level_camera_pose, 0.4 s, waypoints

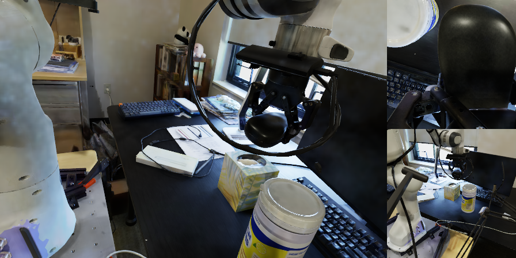R 199 190 429, 0 100 0, -65 0 76, 72. Camera 455, 6 43 90, 99 -14 0
R550548357500600500435500576072

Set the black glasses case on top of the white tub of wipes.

R550548333500600500435500576032
